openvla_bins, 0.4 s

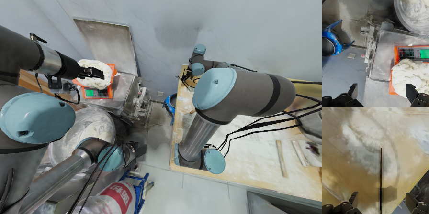R 249 -247 856, 0 39 92, -87 46 -20, 87. L -318 -143 431, 0 -8 100, -100 -1 0, 88. Camera 754, 0 -39 -92

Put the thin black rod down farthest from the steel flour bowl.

127 135 146 127 128 128 129 128 128 128 128 128 128 255
